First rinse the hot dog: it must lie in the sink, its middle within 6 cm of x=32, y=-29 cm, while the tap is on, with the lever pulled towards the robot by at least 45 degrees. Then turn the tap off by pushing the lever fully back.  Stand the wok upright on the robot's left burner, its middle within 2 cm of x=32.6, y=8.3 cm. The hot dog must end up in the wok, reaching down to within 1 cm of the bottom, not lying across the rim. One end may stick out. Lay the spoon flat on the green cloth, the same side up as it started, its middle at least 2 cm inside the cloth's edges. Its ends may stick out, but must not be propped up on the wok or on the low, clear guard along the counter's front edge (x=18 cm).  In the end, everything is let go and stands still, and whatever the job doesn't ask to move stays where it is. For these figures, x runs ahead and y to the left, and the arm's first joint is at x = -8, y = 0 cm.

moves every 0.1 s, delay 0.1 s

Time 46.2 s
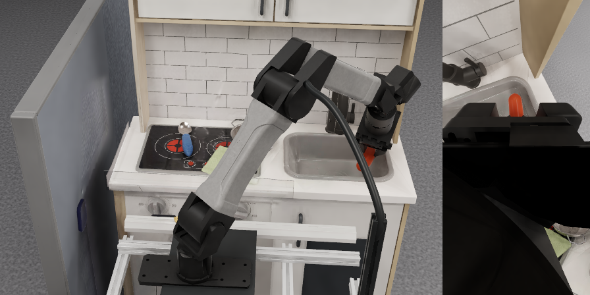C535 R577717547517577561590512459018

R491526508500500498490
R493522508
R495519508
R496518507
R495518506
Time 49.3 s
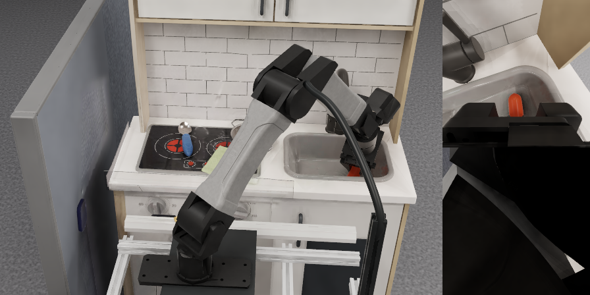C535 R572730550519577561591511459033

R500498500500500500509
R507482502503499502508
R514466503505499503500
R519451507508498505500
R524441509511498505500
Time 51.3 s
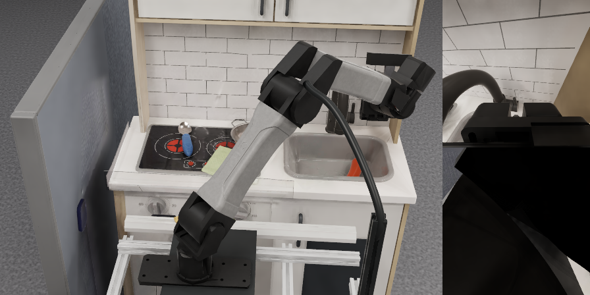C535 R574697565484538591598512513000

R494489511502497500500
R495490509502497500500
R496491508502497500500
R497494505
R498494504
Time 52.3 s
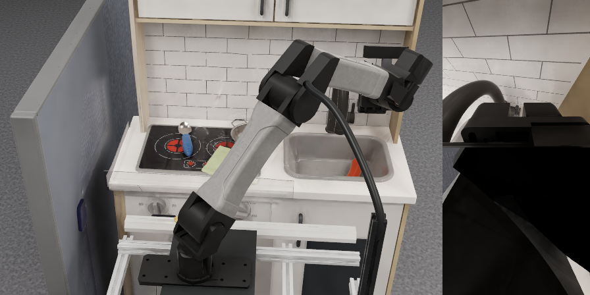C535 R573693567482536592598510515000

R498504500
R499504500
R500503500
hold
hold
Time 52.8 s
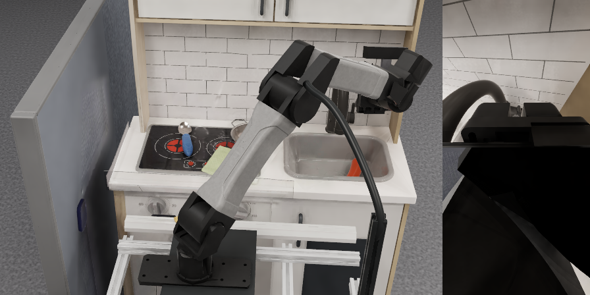C535 R572694567481536591598511516000

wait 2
R500500508
R499501515
R499501515
R500502515
R504501513
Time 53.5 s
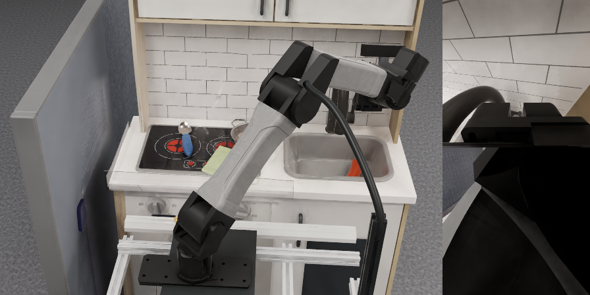C535 R570694572478535591597512519000

R508500512499503499500
R508501508499504499500
R507503507498504499500
R505505506498503499500
R506506508499503499500
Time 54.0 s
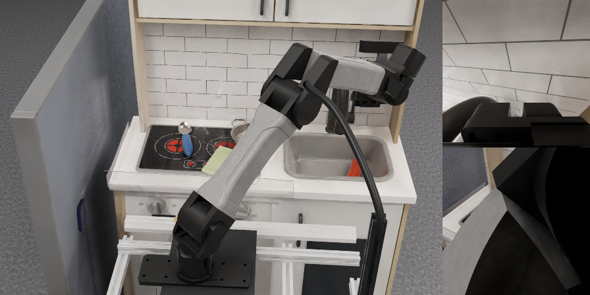C535 R571694576478535591598512519000

R505508506499503499500
R506509504499503499500
R507506503499503498500
R508503502500503497500
R508500502500503497500
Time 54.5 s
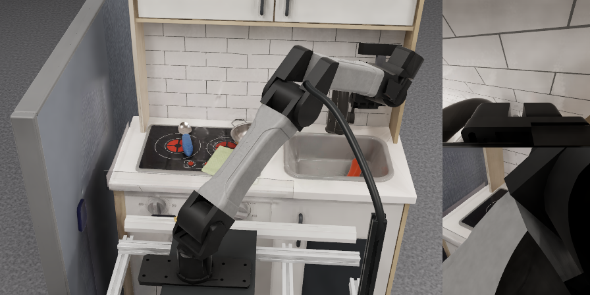C535 R571696577478535591597514519000

R508500502500503497500
R508501502500503497500
R508500502500503497500
R507500501500503497500
R505500501
R503500501
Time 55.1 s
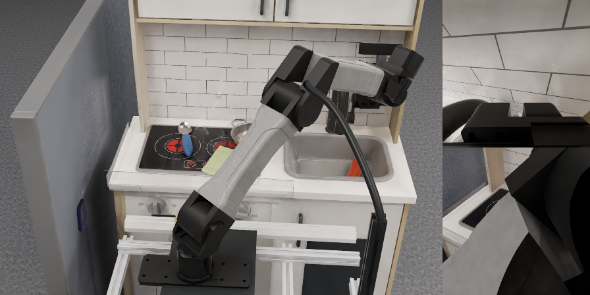C535 R572697577480536591598512516000

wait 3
R498501499
R498501499
R498501499
R498501499
R498501499
R498501499
R498501499
hold
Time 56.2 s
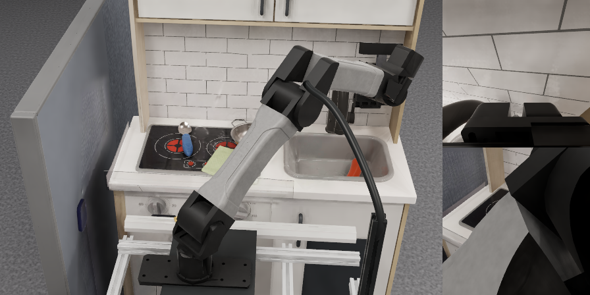C535 R573697578482536591598511515000

hold
hold
R499498497
R499498494
R498497491
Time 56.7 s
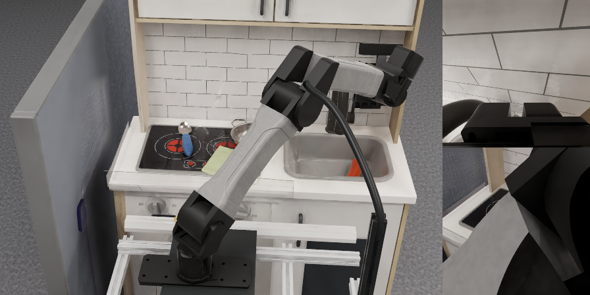C535 R573697578482536592598510515000

R498496488
R498497485
R496497484498499503500
R495499484498499503500
R495500483498499503500
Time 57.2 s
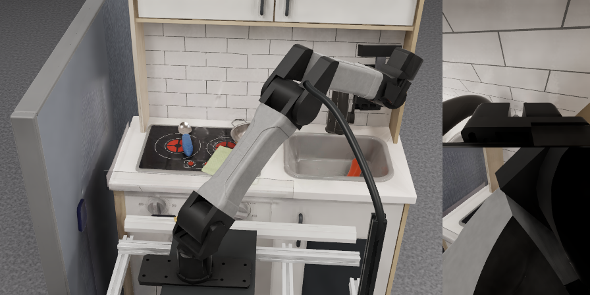C535 R573697576483535592598508516000

R495498481498499503500
R495495481498499503500
R495492483499499503500
R495489483
R495488484
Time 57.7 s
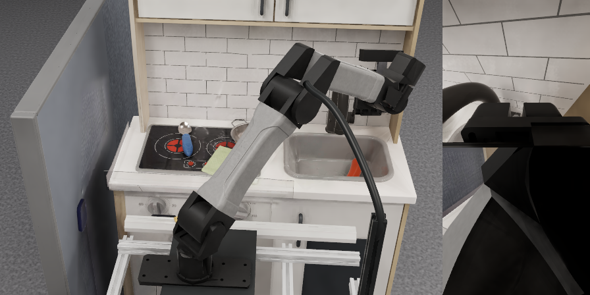C535 R572698571483537591598511515000

R495486484
R496484483
R497482482
R498480481503498499500
R500479481505499499500
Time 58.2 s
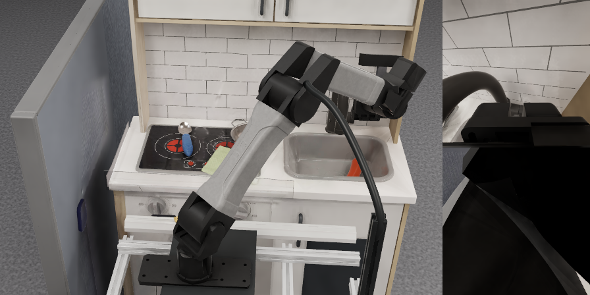C535 R570699567481537591598513515000

R501479483506499498500
R504479487507499497514
R505477491508499495514
R505476492508499494513
R505476492508499494500
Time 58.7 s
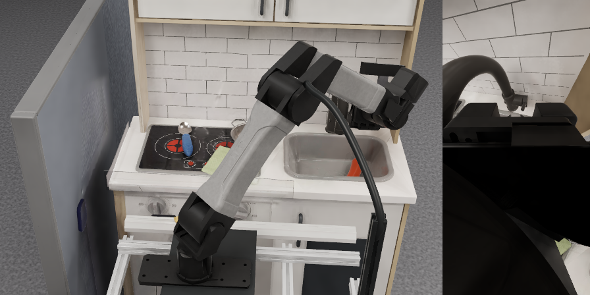C535 R569701562480536591598516515016

R507476493508499494500
R508475495508499494500
R508475497507499494500
R507475498506499495500
R506475499505499495500
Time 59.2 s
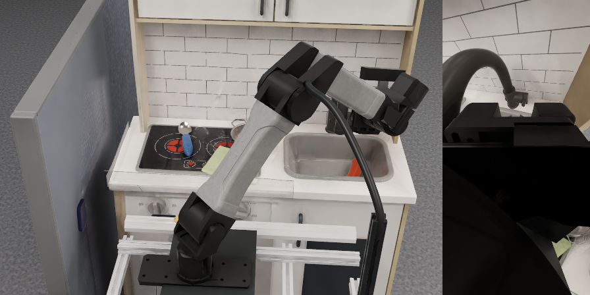C535 R569702560480533592598514516015

R506475498505499495500
R506476498505499495500
R505478499504500496500
R504484499503500497500
R503493500
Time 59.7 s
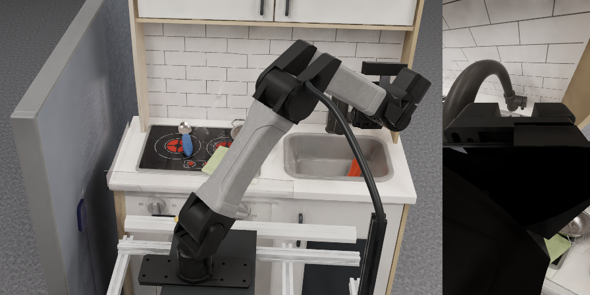C535 R570696560481531593598511517015

R501500501
R500503501
R501503501
R501504501
R501503501
R501503501
R500504500
R500505500
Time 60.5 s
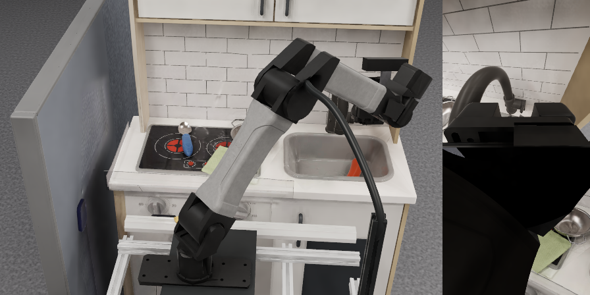C535 R570694560481529594598509517015

R499505500
R500505500
R500505500
R499505500
R499505500
R499505499
R499505500
R499504500
R499504500
R500502499
hold
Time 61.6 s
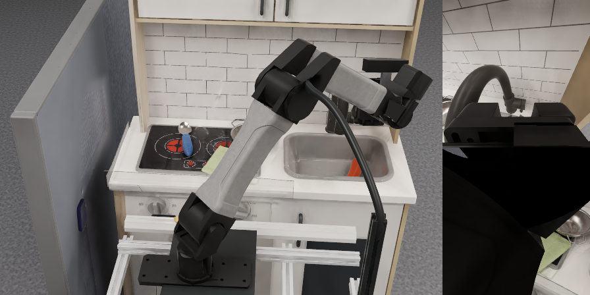C535 R570695560481530594598510517015

hold
R499513500504500499493
R497525501508500499493
R497527501510500499493
R498522501512499500500
R502510504513499498500
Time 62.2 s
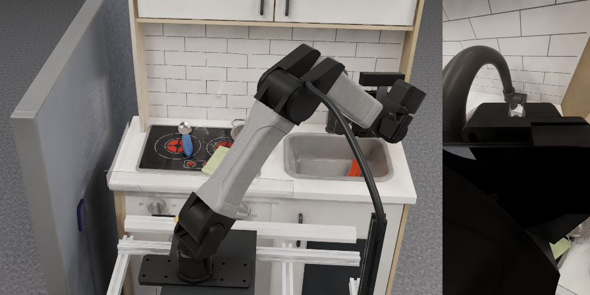C535 R568706560481526595598511516000

R504500505514499495500
R505493507511499495500
R502492509508498496500
R501492513505498497500
R500493518504498498500
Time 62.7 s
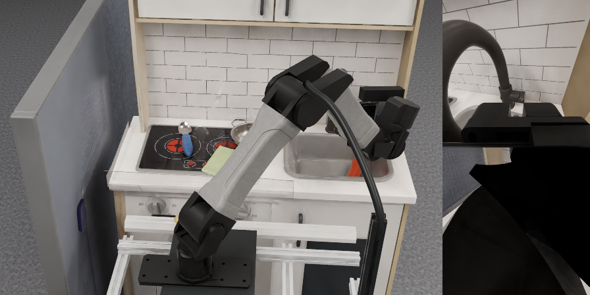C535 R570707562483518597598508516000

R502489516503498498500
R499486515503498498500
R499484512502499498500
R500485509
R501486509
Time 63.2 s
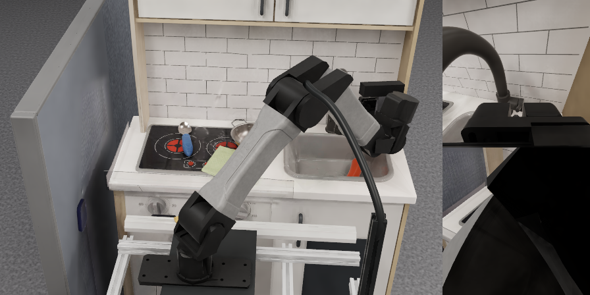C535 R571705566482516597598506518000

R501485510
R500484511
R500483513
R501483514
R501483515
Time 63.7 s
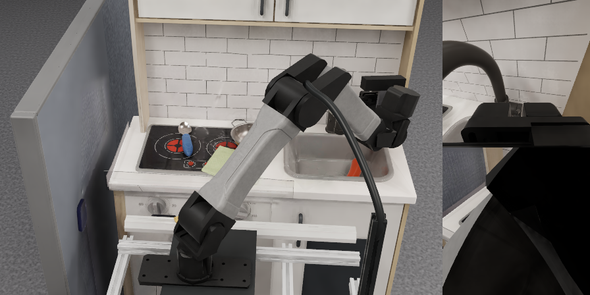C535 R571703568482516597598507517000

R501486515
R501489513
R500493512
R499495511
R499496509
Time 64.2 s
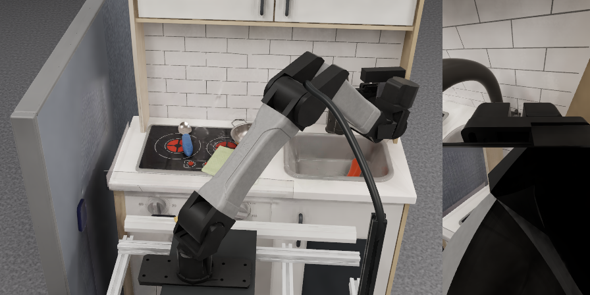C535 R572700572482516597598506518000

R499496508
R499496506
R499496506
R499497505
R499497505
R499497505
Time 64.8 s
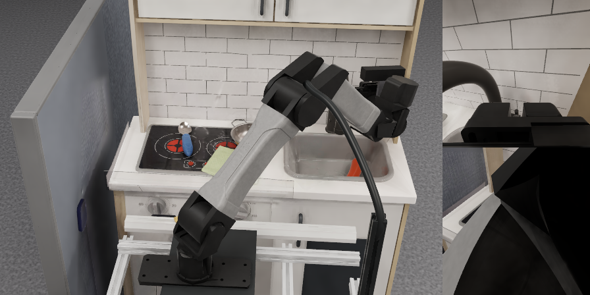C535 R572700573482516597598506517000

R499497504
R499497504
R500496502
R500495500
R500493495
R500491490
R499490483501500498514
R498489478501500499508
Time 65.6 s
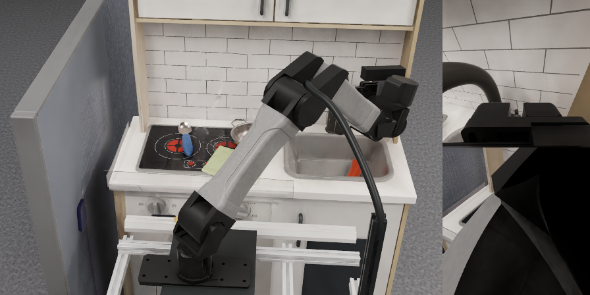C535 R572701572482516597598507517000

R498487476501499498507
R500481477503499497504
R502477477504499496514
R501477478503499496500
R500478479503498496500
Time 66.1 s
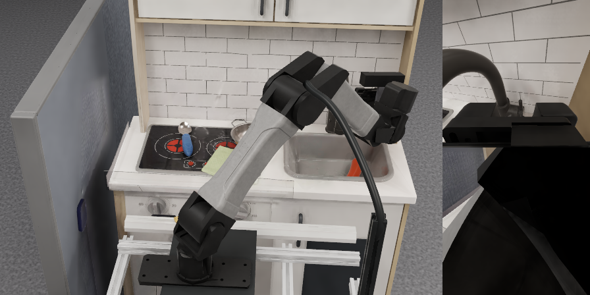C535 R571702568483517597598510516017

R499479481503498496500
R497481480503498497500
R497484481502498498500
R498484483502498498500
R499484486503498498500
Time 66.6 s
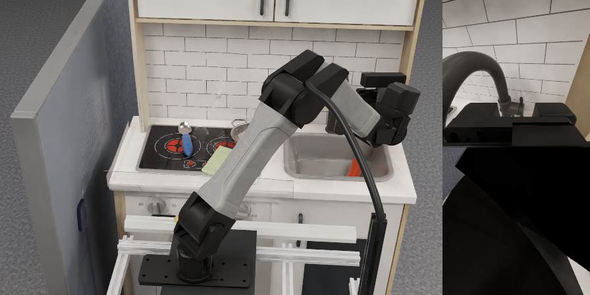C535 R571701565482517597598508516016

R498484487502498498500
R498484488502499498500
R498484488502499498500
R498484488502499498500
R500484490502499498500
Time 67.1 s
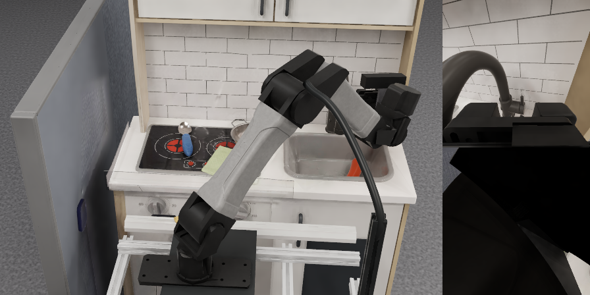C535 R570700564482517597598508517016

R501488494
R499496497
R497504499
R497507500
R498506501
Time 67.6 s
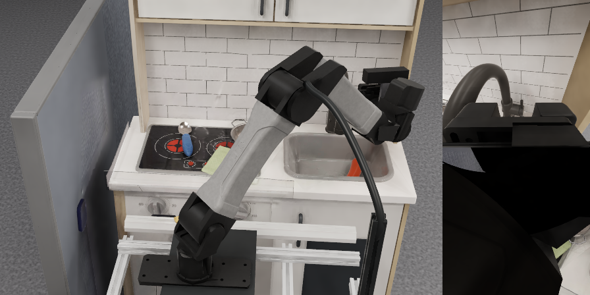C535 R571695562482515597598504518016

R499504501
R499504501
R500503501
R500503501
R500503500
R501503500
R501503500
R500503500
R500503500
R501503500
R501503500
R500503500
R500503501
R504507500494505502500
R509512499487510503500
R513514498481514505500
